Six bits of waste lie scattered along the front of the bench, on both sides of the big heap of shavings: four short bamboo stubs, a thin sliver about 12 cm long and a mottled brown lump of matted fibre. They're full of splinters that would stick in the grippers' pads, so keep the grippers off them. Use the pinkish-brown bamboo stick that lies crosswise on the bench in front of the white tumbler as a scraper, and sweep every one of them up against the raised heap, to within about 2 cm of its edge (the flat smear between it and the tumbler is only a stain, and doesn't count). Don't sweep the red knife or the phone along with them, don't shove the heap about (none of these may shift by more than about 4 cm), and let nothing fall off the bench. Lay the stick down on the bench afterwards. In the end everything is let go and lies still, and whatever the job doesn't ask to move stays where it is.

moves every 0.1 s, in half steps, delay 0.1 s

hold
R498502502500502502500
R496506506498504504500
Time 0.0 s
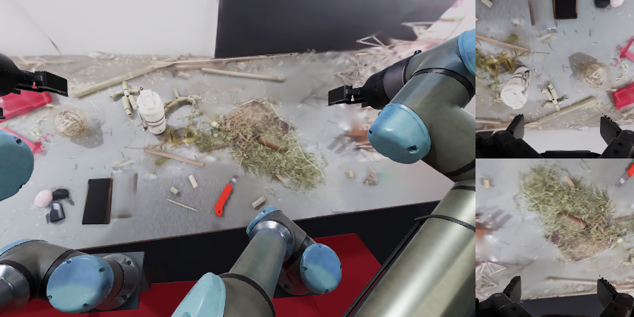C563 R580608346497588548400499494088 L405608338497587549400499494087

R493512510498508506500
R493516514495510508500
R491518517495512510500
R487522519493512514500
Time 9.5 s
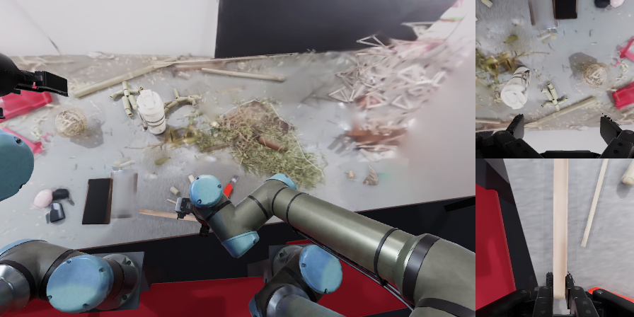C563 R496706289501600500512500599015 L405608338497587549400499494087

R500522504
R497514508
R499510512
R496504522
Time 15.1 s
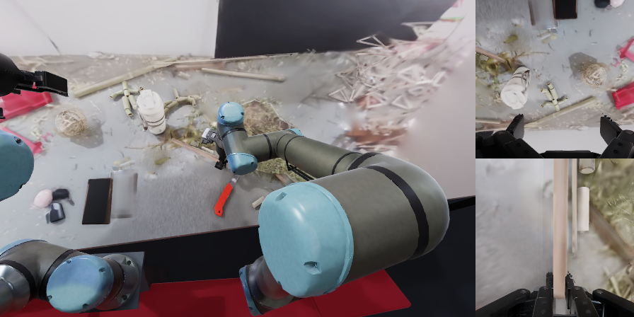C563 R510707346500600500540500591015 L405608338497587549400499494087

R493472487
R495474490
R496484496
R498494500
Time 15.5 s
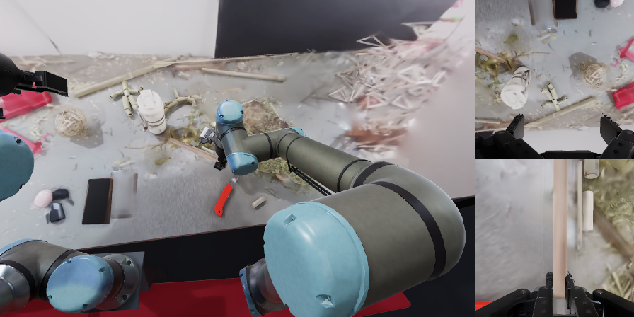C563 R509703343500600500540500591015 L405608338497587549400499494087

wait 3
R502498500
R516494501
R538490505500498500490
R560484504500496500490
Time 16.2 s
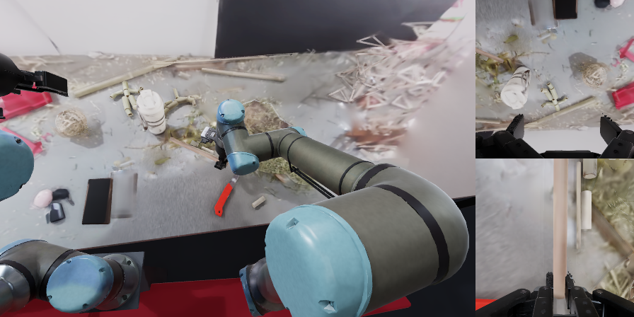C563 R511702344500600500540500592015 L405608338497587549400499494087

R578480504500494500490
R594478501500492500490
R609478496500490500490
R617476486500490500490
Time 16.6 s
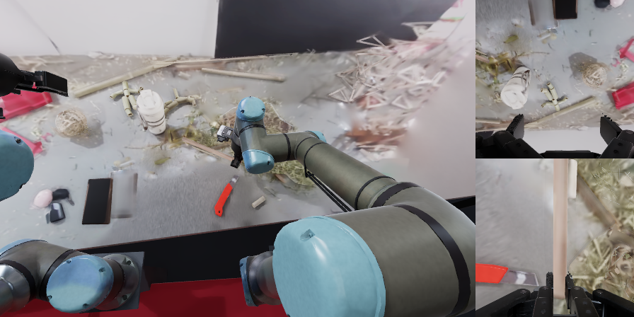C563 R525699344500600500536500593015 L405608338497587549400499494087

R624476477500490500490
R627478469500490500490
R625482459500488500490
R622486448500486500490
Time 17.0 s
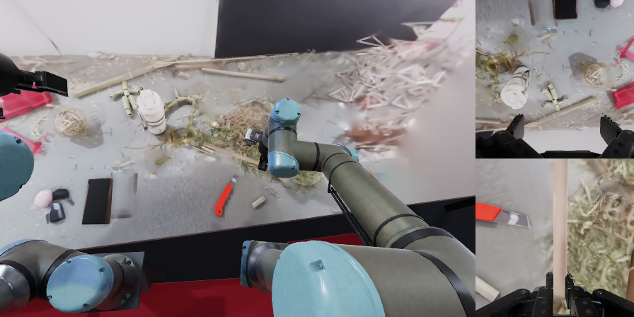C563 R548694340500600500530500595015 L405608338497587549400499494087

R617490440500486500490
R609496434500486500490
R597500429500488500490
R588506424500488500490
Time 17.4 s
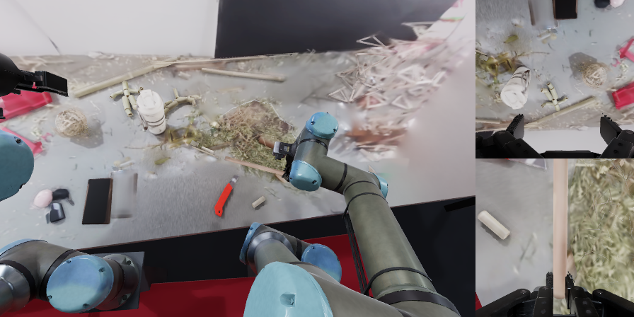C563 R569693329500600500522500598015 L405608338497587549400499494087

R576510423500488500490
R566514424500486500490
R553516428500486500490
R545520431500488500490
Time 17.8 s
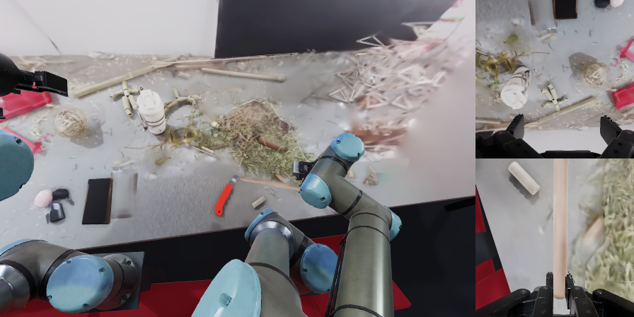C563 R582695315500600501513499599015 L405608338497587549400499494087

R537522436500490500490
R528524444500490500490
R522524449500490500490
R517524457500492500490
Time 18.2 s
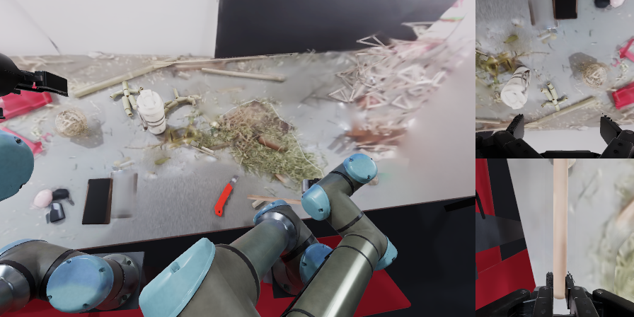C563 R589699304500600501506499600015 L405608338497587549400499494087

R515520465498492500490
R510518473498494500490
R505514480
R503508488
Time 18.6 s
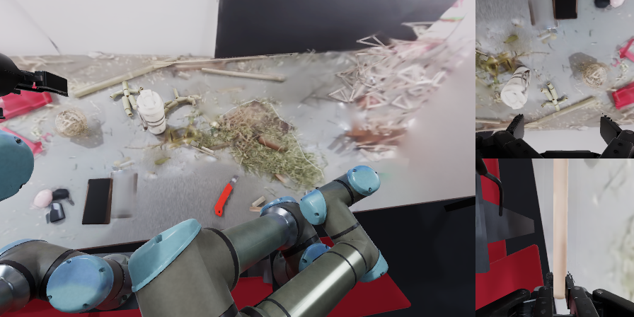C563 R592703297500600500502500600015 L405608338497587549400499494087

R500504494
hold
hold
hold
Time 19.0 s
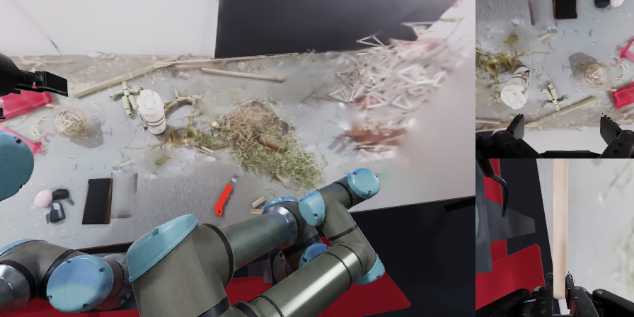C563 R592703296500600500502500600015 L405608338497587549400499494087

hold
R500512500
R500524500500498498490
R500532500
R500526502
R500522506500502500490
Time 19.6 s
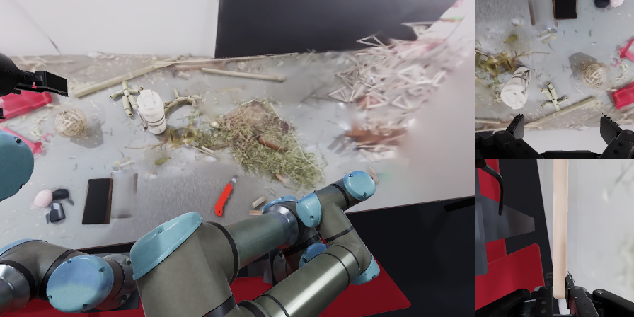C563 R592708297501600500501500600015 L405608338497587549400499494087

R499514510500504500490
R499510512500506500490
R499504520500508500490
R500500528500512500490
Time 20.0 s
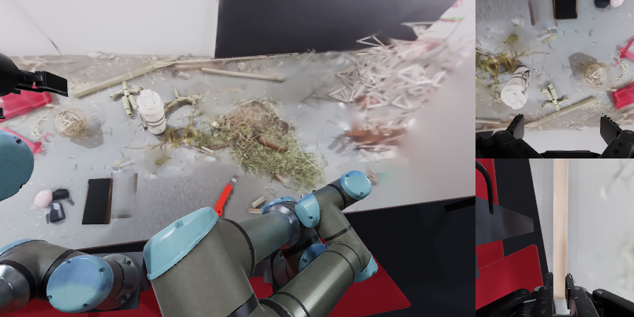C563 R592710298501600500504500600015 L405608338497587549400499494087

R502500532500514500490
R502500532500514500490
R501500520500508500490
R500498522500506500490
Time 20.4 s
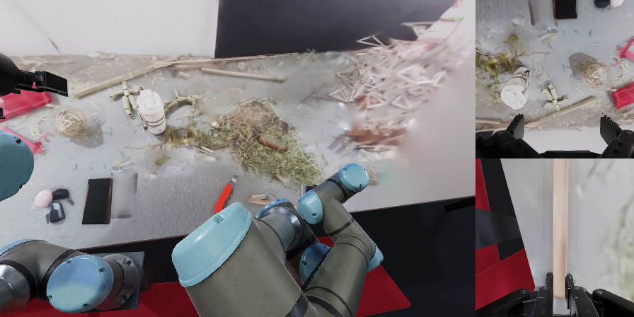C563 R592710304501600500512500599015 L405608338497587549400499494087

R502498526500508500490
R502500534500512500490
R502500532500512500490
R502500524500508500490
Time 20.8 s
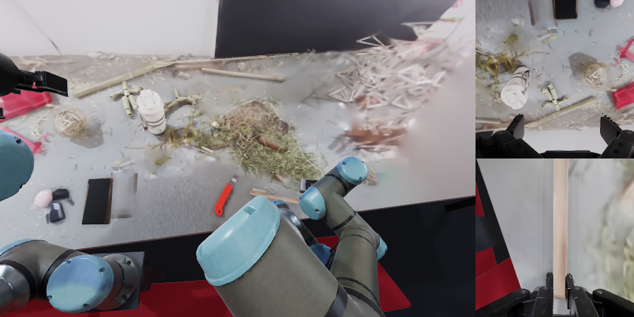C563 R592710308501600500518500598015 L405608338497587549400499494087

R502498524500508500490
R504500526500510500490
R504500534500512500490
R504500532500512500490
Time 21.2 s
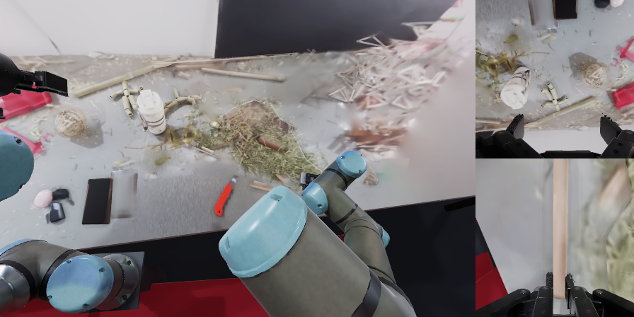C563 R592710313501600500524500597015 L405608338497587549400499494087

R502498524500508500490
R503498518500506500490
R501500516500504500490
R501500514
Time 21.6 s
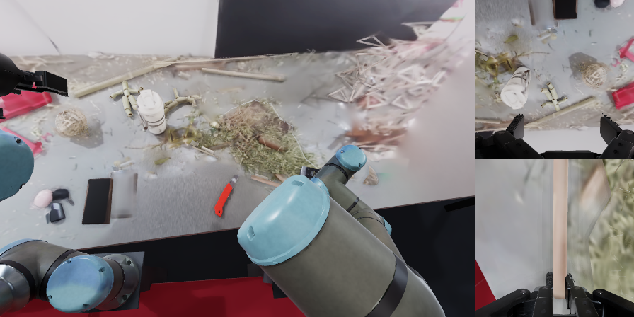C563 R593710318501600499529501596015 L405608338497587549400499494087

R501500510502504498490
R502498506502502500490
hold
R496498494
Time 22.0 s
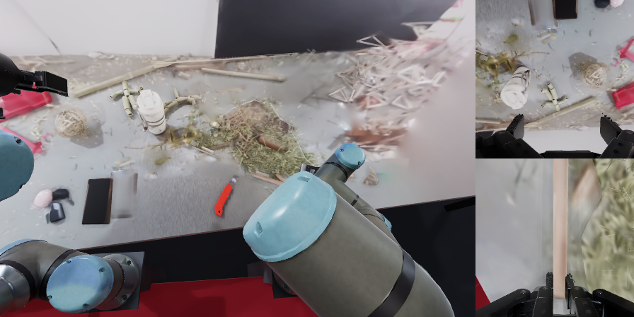C563 R593710319501600500530500595015 L405608338497587549400499494087

R497496488
R495496486
R495488486
R495480486
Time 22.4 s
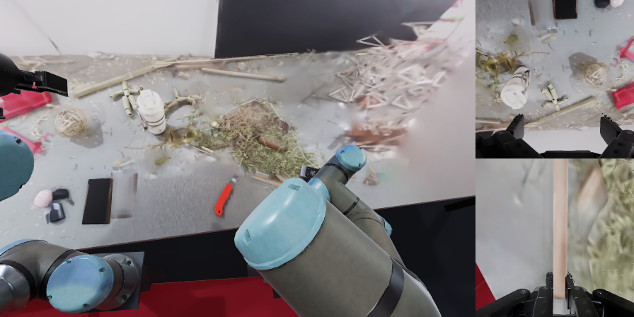C563 R592709316501600500530500595015 L405608338497587549400499494087

R495476486
R497476488
R497472490
R499476492
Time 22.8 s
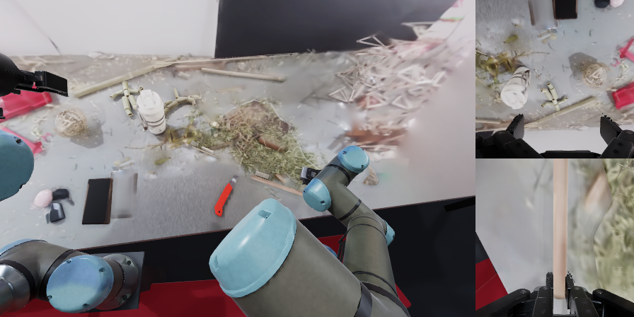C563 R591705314500600500530500595015 L405608338497587549400499494087

R498486496
R502496500
hold
hold
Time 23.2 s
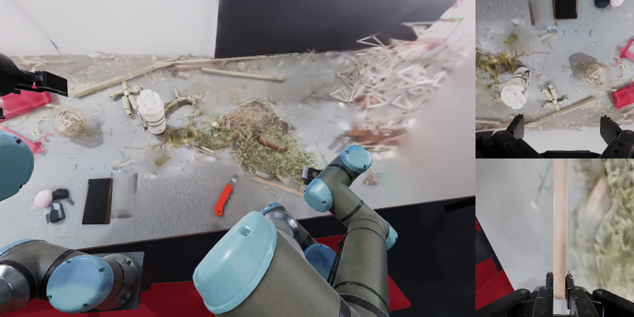C563 R591703313501600500530500595015 L405608338497587549400499494087

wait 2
R510496505500506500490
R537490513500522502490
R577480521500544502490
R618474526500564500490
R653474525500580500490
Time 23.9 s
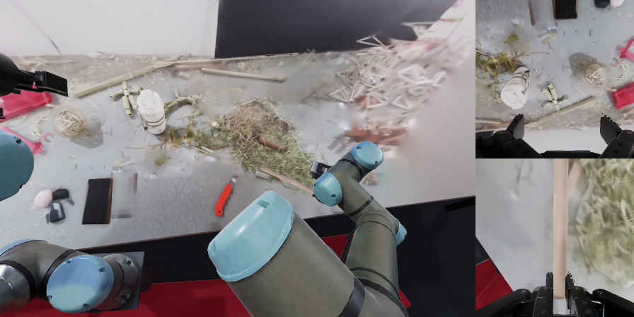C563 R600700316500600500547500588015 L405608338497587549400499494087

R683478515500590500490
R703484498500598500490
R712492481500600500490
R707502465500598500490
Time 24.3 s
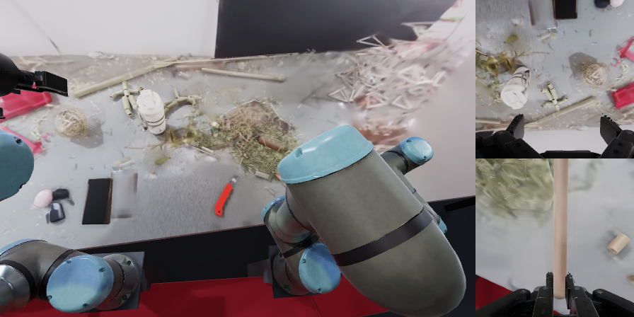C563 R634696318500600500587500548015 L405608338497587549400499494087

R692512449500588500490
R662516445500576500490
R624516449500558500490
R577512465500538500490
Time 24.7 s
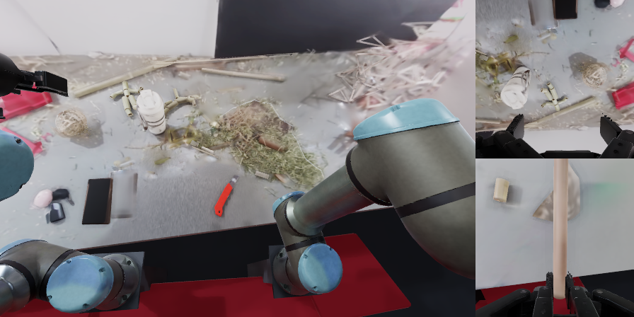C563 R670698308500600500600500492015 L405608338497587549400499494087

R533506482500516500490
R508502497
hold
hold
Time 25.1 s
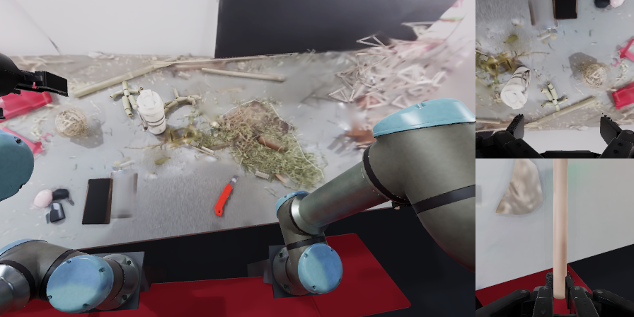C563 R675699306500600500599500485015 L405608338497587549400499494087

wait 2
R498512500
R498524500
R498534500
R498534500498500502490
R498534500
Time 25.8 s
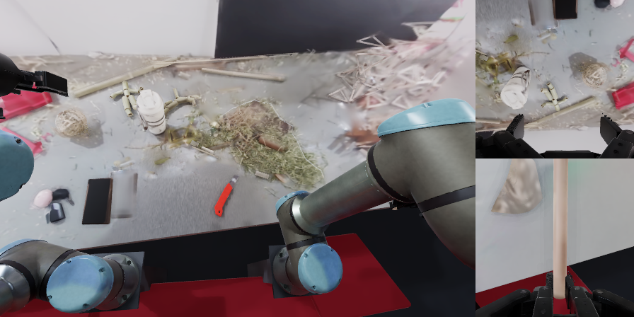C563 R675703306500600500599500485015 L405608338497587549400499494087

R498528500
R498524500
R494520502
R490516503
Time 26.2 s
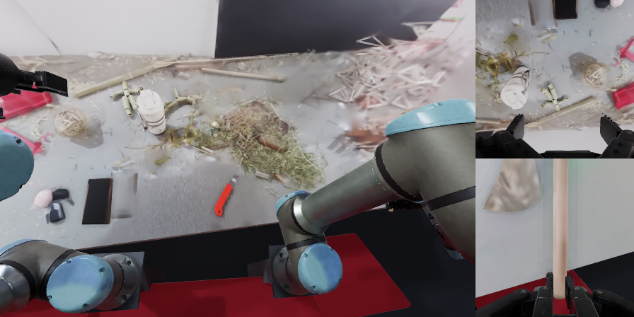C563 R675708306500600499599500485015 L405608338497587549400499494087

R486510505
R478504504
R472502506500498500490
R468498506500496498490
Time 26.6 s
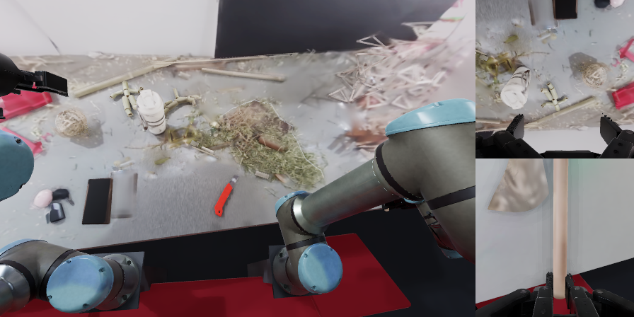C563 R672710307499600499599501485015 L405608338497587549400499494087

R468500506
R472498506500496500490
R472500504500494500490
R470498504500492500490
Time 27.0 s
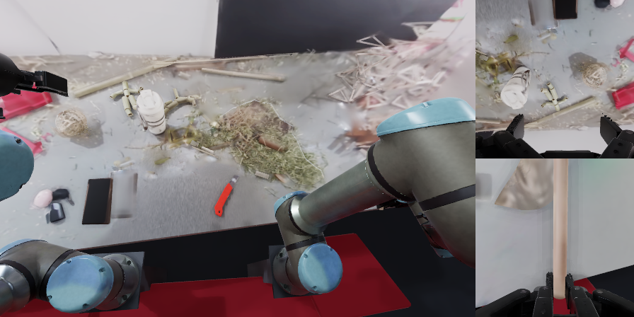C563 R666710308500600499599500487015 L405608338497587549400499494087

R466500504500492500490
R468498504500492500490
R472500502500492500490
R472498502500492500490
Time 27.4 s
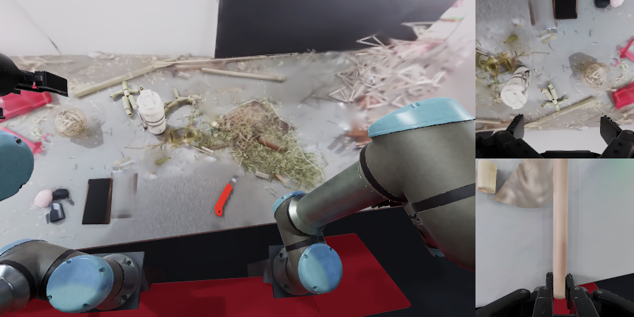C563 R660710308500600499600500492015 L405608338497587549400499494087

R470498502500492500490
R466498502500490500490
R466500502500490498490
R472500502500492498490
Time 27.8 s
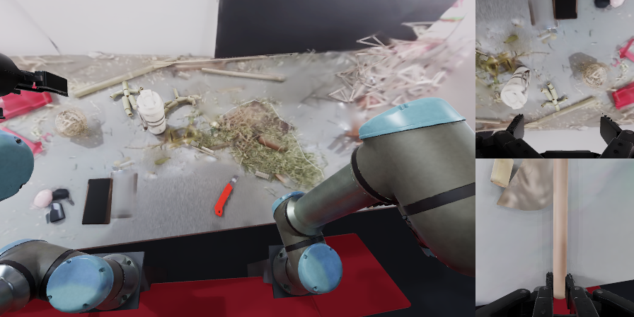C563 R655710308500600499600500497015 L405608338497587549400499494087

R472500502500492500490
R470500500498492500490
R468500502500490500490
R470498502500492500490
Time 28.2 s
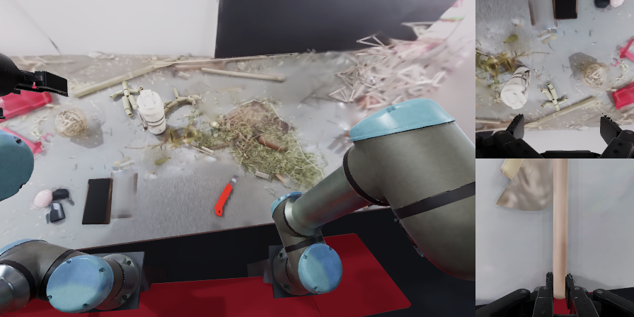C563 R649710309500600499600500503015 L405608338497587549400499494087

R476498502500492500490
R480500501
R482500501
R482500503500498500490
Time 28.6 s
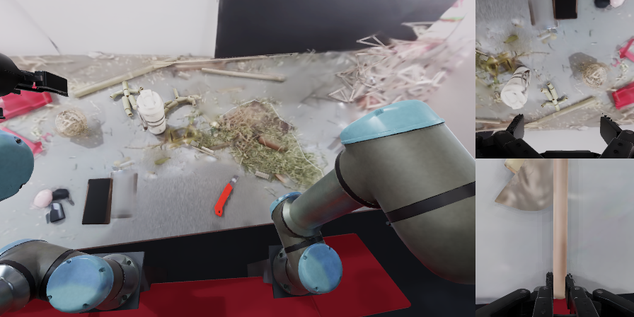C563 R645710309500600499600500507015 L405608338497587549400499494087

R482498503500496500490
R484500503
R484500503
R486500503500498500490
